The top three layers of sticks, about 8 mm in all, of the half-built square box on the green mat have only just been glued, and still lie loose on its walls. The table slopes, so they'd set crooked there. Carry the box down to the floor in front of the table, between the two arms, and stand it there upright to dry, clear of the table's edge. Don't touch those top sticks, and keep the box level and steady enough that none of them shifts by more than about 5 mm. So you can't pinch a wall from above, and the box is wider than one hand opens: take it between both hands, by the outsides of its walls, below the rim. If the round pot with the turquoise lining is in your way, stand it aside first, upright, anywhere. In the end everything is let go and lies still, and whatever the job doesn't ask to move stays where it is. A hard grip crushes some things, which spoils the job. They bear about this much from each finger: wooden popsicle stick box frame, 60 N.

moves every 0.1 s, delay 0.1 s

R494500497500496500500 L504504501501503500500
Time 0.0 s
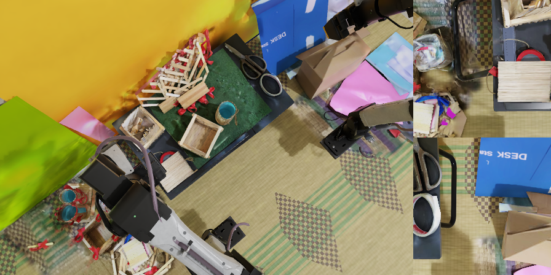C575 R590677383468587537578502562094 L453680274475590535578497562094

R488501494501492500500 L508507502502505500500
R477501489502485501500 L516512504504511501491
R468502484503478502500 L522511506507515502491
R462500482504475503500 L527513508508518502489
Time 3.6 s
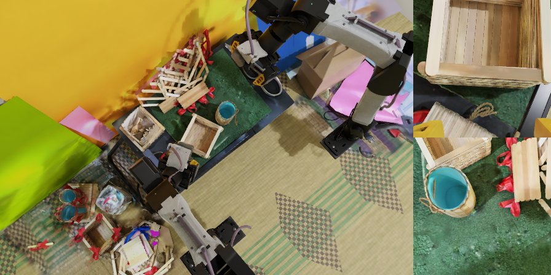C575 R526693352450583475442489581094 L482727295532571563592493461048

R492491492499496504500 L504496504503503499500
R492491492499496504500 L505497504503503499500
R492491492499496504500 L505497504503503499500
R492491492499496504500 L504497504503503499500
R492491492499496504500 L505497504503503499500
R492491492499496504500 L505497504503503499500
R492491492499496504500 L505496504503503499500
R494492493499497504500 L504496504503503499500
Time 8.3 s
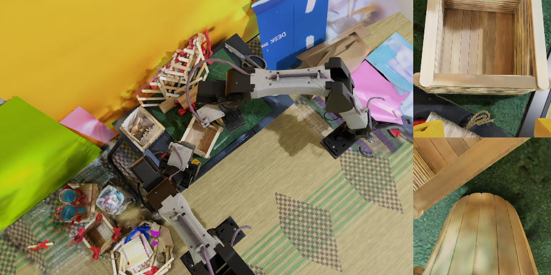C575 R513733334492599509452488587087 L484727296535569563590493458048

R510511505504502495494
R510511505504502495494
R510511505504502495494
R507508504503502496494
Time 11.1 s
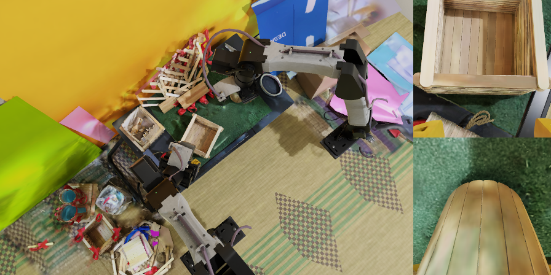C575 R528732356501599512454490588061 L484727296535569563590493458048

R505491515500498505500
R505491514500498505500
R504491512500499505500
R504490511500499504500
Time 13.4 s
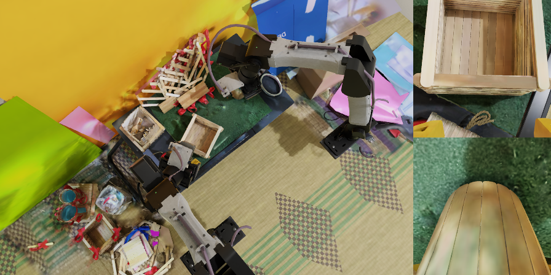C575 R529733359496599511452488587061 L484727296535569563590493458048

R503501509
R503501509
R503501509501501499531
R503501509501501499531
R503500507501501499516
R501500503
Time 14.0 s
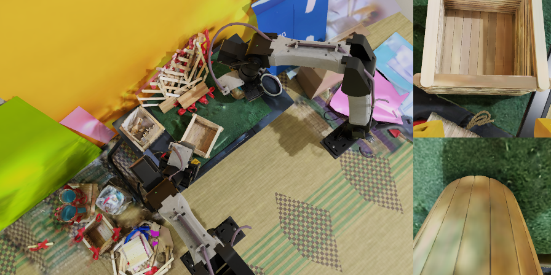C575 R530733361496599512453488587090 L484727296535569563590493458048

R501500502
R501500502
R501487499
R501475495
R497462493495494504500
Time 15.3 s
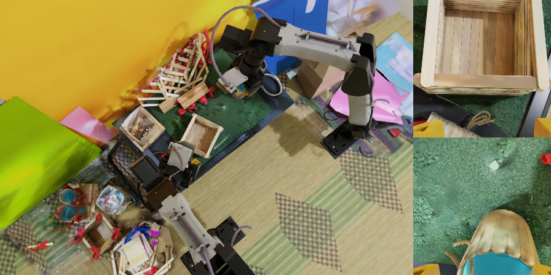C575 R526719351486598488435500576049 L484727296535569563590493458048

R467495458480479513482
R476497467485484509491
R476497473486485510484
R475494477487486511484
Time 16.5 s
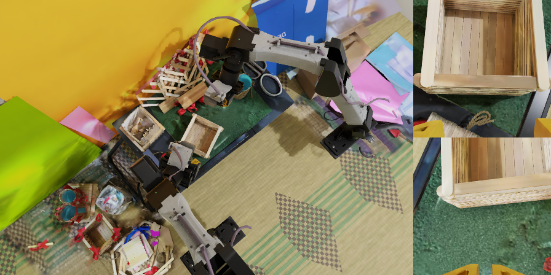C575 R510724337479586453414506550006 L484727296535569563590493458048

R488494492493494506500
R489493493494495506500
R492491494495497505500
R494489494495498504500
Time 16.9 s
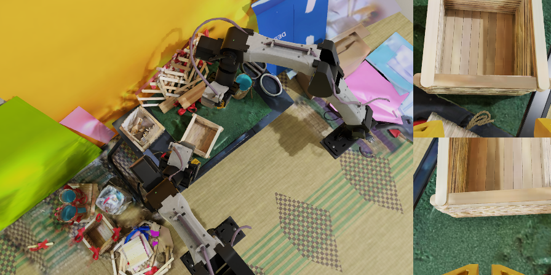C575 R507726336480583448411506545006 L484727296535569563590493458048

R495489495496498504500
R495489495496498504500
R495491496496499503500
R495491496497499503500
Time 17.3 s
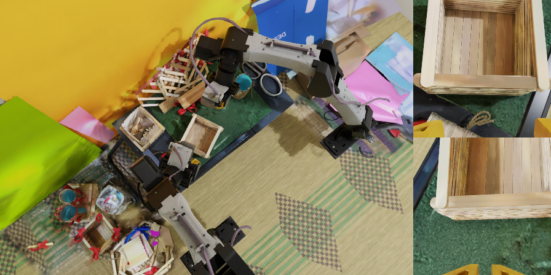C575 R507725336480582447410506544006 L484727296535569563590493458048

R496491496497499503500
R496491496497499503500
R496491496497499503500
R496491496497499503500
R496491496497499503500
R496491496497499503500
R496492496497499503500
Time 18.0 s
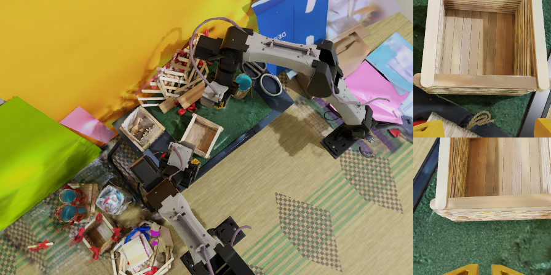C575 R507725335479582447410506544006 L484727296535569563590493458048

R497494497498499502500
R499497498
hold
hold
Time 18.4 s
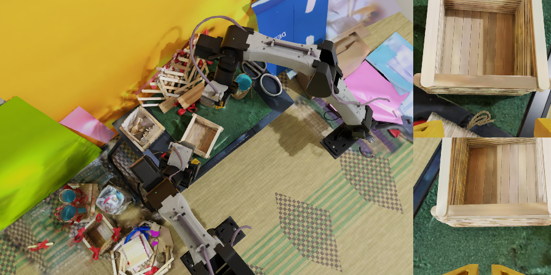C575 R506723335478581445410504543006 L484727296535569563590493458048

hold
R501513496498501499500 L502509495501500501500
R501527493497502498500 L504519490502500501500
R504541490497502495500 L508534491500499499500
R505541489498502494500 L510542495496499497500
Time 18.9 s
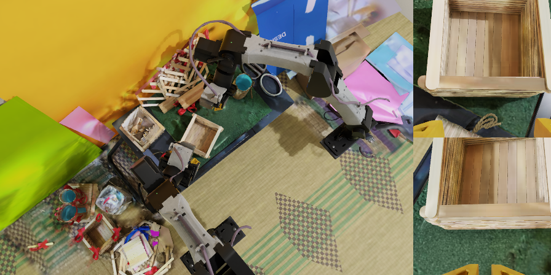C575 R505729334477580444410505543006 L483729297533568566590497457048

R503534488498501495500 L509540498494498496500
R502535485499501496500 L510543500492497496500
R500539484499501496500 L510543502492497497500
R502534484498501494500 L510537502492497497500
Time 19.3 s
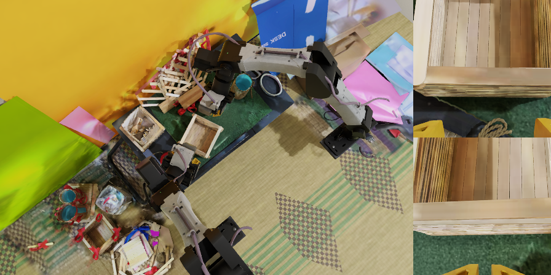C575 R504739333477580444410504544006 L483739300532567567591499458048

R503528486498501494500 L510531499492497496500
R503519488499501495500 L509521497494497497500
R503513489499501496500 L508515497495497498500
R503510487499501496500 L508510497496498498500
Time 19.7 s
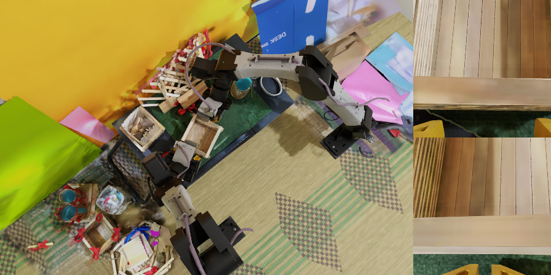C575 R503745330478580444410506544006 L484745303532568566591498459048

R503509486499500497500 L508508498496499498500
R504508483497499497500 L509506498497500497500
R503506478496498498500 L510503500499501497500
R502503472494497498500 L511498503501502497500
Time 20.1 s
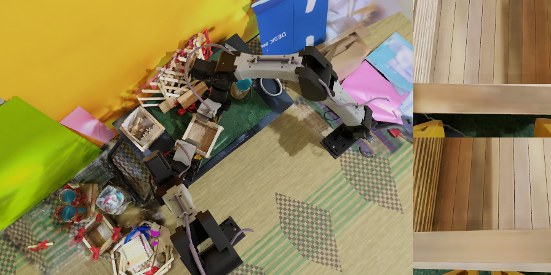C575 R502745330478580444411506544006 L485745304531569565591497459048

R502500466492496499500 L513495505503503496500
R500493464491495500500 L512485507505504497500
R499485461490495501500 L512476509506504497500
R498468462491495503500 L512464511508505498500
R496451463492495507500 L510451514510504499500
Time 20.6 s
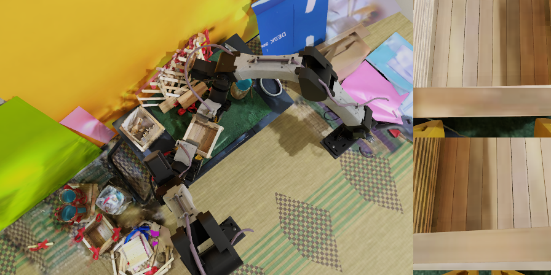C575 R502745329478580444411506544006 L485745303532569565591496459048

R507449461492497507500 L520451509510505499500
R519450457491498508500 L531457502508506498500
R519454456490498507500 L530471499505506497500
R523461455489500506500 L533485494502507496500
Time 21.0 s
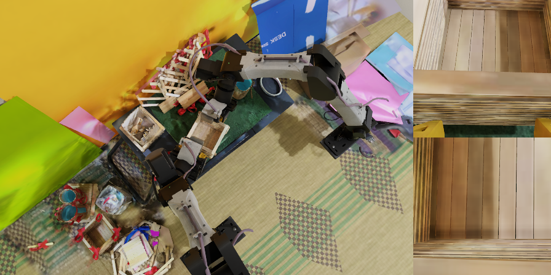C575 R508741328479581445411508546006 L490734303533567566590499456048

R529469452488502506500 L537496488499508495500
R538469449487503505500 L545500482497510495500
R526466454487501505500 L534503485497507495500
R525467456487503505500 L531503486497508496500
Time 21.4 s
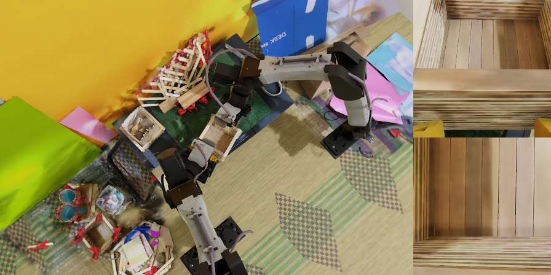C575 R518740323475580446414508551006 L499731300539567563586498449048

R527470457487505507500 L533504485496510496500
R537470454486507505500 L540503482496514497500
R526469460486505505500 L530503486498511497500
R526471462487506505500 L530502486498511497500
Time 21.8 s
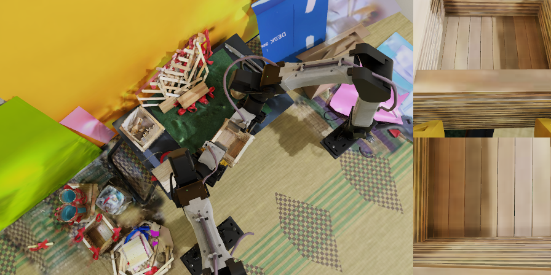C575 R529740318470579447420509559006 L507732297546569556581495441048

R529476463489508506500 L534501485497512497500
R536477462489510505500 L540499484497514497500
R537477464490511505500 L541499483497513497500
R536479466490512505500 L541500482496512497500
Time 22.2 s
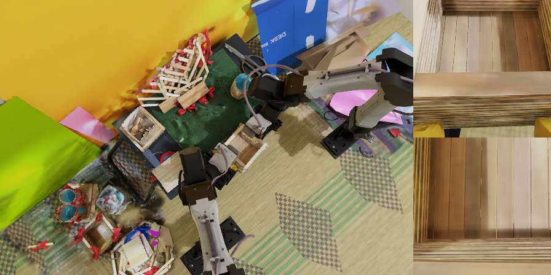C575 R540739312463578449427509567006 L516731294552570548573493432048

R533481469490511505500 L539502481495511496500
R532485471490509505500 L540506482496508496500
R531490473491508505500 L541509483497506496500
R526492475492506506500 L538510484497504496500
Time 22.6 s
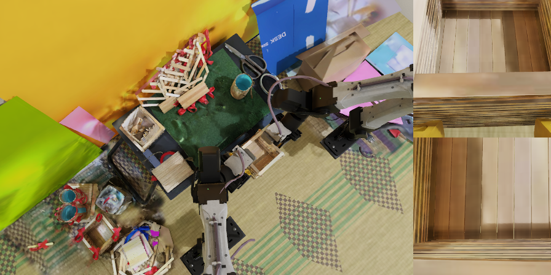C575 R554739306457576452435512575006 L528732290558571541564492423048

R518499479493504506500 L532521485495501496500
R512506483494503507500 L527531487494499497500
R509510484495501507500 L525539487493498498500
R503513485495500507500 L518542488492498498500
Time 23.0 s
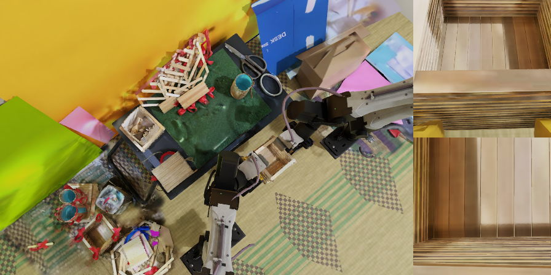C575 R565747302457577453440514579006 L538738288560570539560492421048

R495515487495499507500 L510543491493497499500
R491519488495499505500 L506543493494498500500
R490521488495498505500 L506543495495499501500
R488522488495498505500 L505543497496499501500
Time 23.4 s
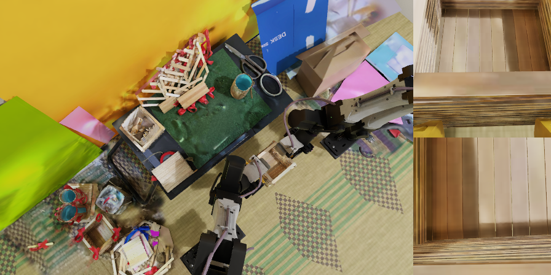C575 R568758301457578455441513580006 L541750287560571536561489422048

R487518488495497506500 L504539497497500501500
R483517488496497506500 L505538500
R481518487496497507500 L506537505499500501500
R478515487496496508500 L507534506
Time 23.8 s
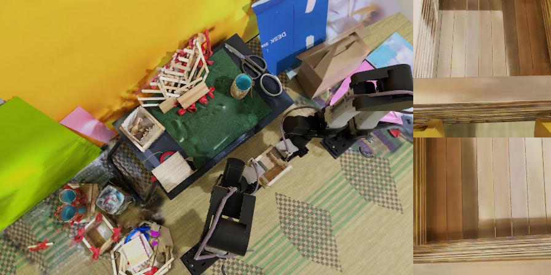C575 R568772301459580457442514580006 L541767286558574534561487422048

R474515487496497509500 L508532511502500501500
R469518489496497509500 L509532518504500500500
R469511490496498510500 L509522519504500500500
R470509490496498510500 L509519518504500499500
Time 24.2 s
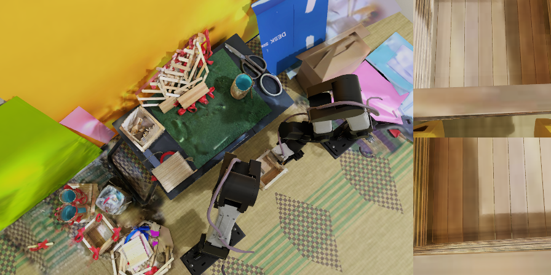C575 R568783301461581457441514579006 L541780285556577531562487422048

R473510491497498510500 L509517518506500498500
R474510490497498510500 L510517517506500498500
R475506490496498510500 L510513516505500498500
R475500490496498510500 L510508516505500497500
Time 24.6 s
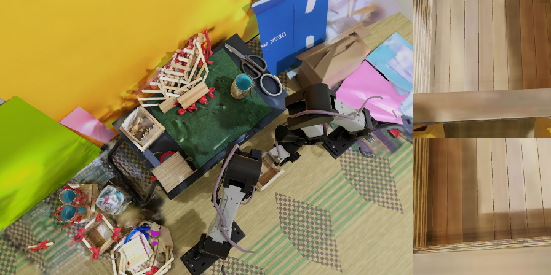C575 R567793301461582458441513580006 L540790285553579530562487423048

R475498490496498510500 L510504517506500496500
R475496490496498509500 L510501517506500496500
R475494490496498509500 L510499517506500496500
R479494493497499507500 L507499513504499498500
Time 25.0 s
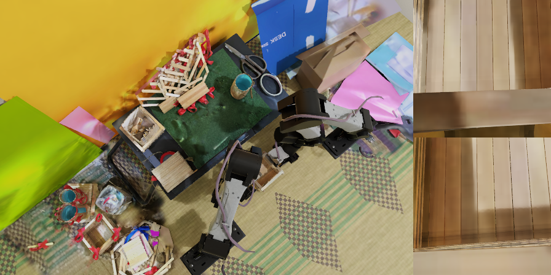C575 R567796301461582457441514580006 L540794285553579530562487423048

R485495495498500506500 L503500509502499500500
R488495498499500505500 L500500506501498501500
R492496500500500503500 L497502502500498502500
R498492503499501503500 L492499498500497501500
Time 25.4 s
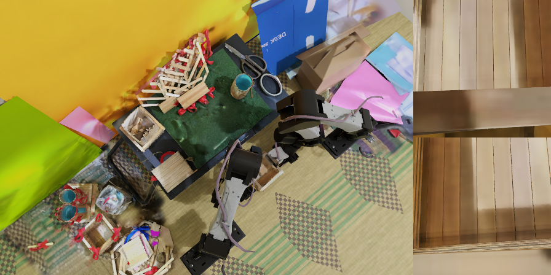C575 R567797301461582457441514580006 L540795285553579530562487423048

R504489506499501502500 L487496493499497501500
R509480506498500502500 L486487487
R512472505497499502500 L486479483498500500500
R513460505498499502500 L488465482
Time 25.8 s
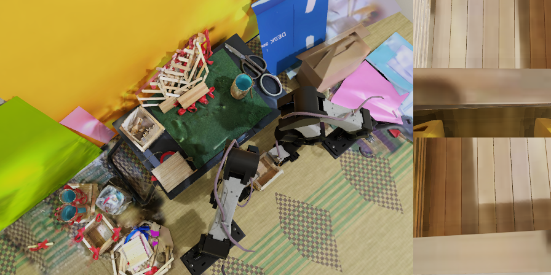C575 R569795302461581456442515580006 L538794284553579531564487424048

R511454506499499503500 L489457485
R508448506500499505500 L491449487
R506447506500499506500 L491446488
R503454505500499506500 L493453492503501499500
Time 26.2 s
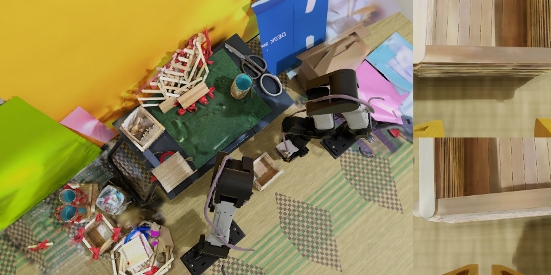C575 R574782304465582454442519579006 L535780280553580528564484425048

R498462504501500507500 L495463495504501499500
R500479503501500506500 L496481495
R500490502501500504500 L497493493
R505498502 L497501491
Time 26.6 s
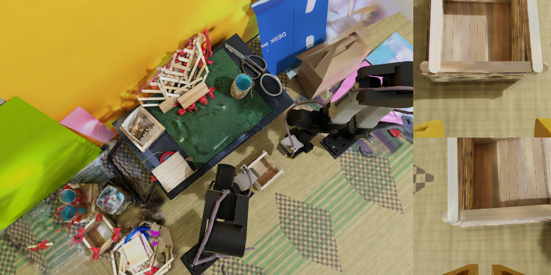C575 R573771304461580454440516578006 L534768280554578530563486424048

R506499502 L497502491
R503498502 L497502491
R503498502 L497502491
R503498502 L497502491
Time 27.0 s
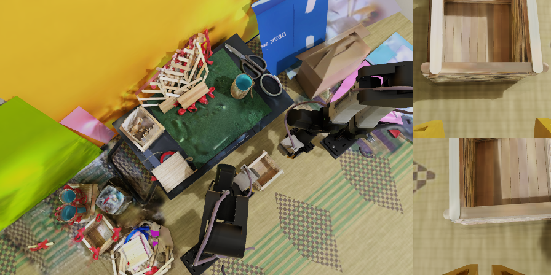C575 R574771304462580454440516578006 L534768280554578531563486424048

R503498502 L497502491
R503498501 L497502492
R503498501 L497502494
R504498501 L498501497
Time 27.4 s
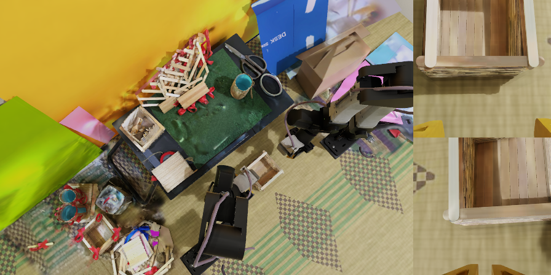C575 R574771304462580454440516578006 L534769278554579530563486424048

R504499501 L499501497
R504499501 L499501497
R505500501 L499500498
R505500501 L500500498
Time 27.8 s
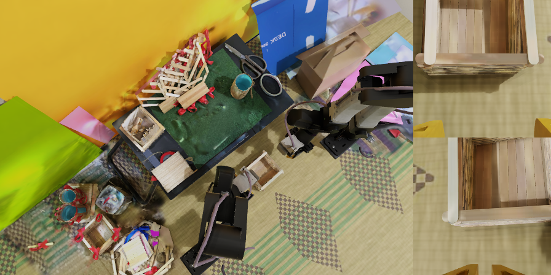C575 R573770304461580454440516578006 L533769278554579529563486424048

R505500501
R505500501
R505500501
R504500501
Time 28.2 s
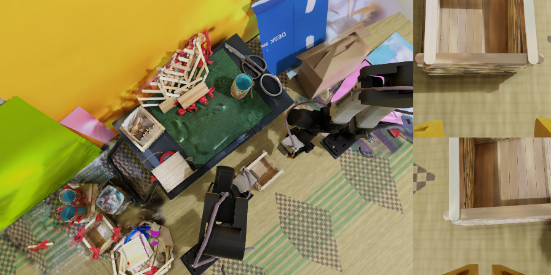C575 R574770304461580454440516578006 L533769278554579529563486424048

R502499501
R501500501
hold
hold
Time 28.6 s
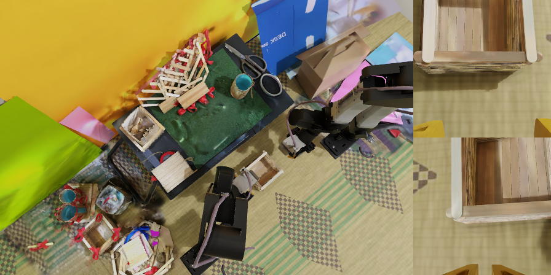C575 R575770304461580454440516578006 L533769277554579529563485424048

hold
hold
hold
hold
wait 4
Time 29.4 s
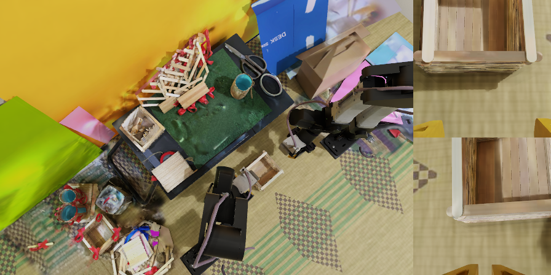C575 R575770304461580454440516578006 L533769277554579529563485424048

hold
hold
hold
hold
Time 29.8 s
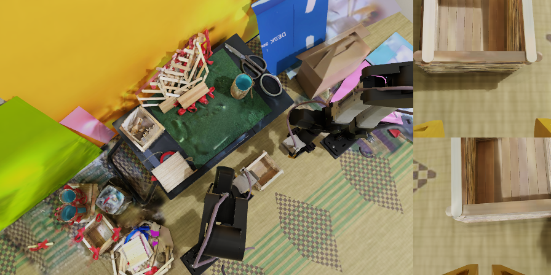C575 R575770305461580454440515578006 L533769277554579529563485424048

done
